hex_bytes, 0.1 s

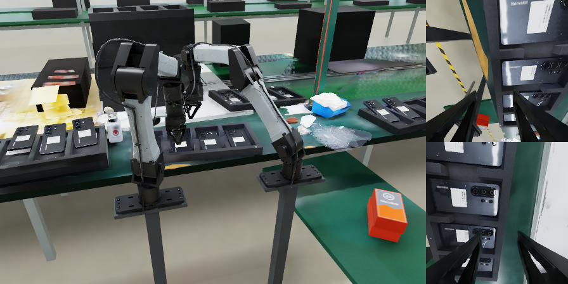R -97 543 1165, -13 99 -5, -29 1 96, 60. L -123 544 966, 5 100 -1, -10 2 99, 60. Camera 646, 0 50 86, 100 0 0

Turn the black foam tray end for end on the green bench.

800800800800800800637800800800800800800633
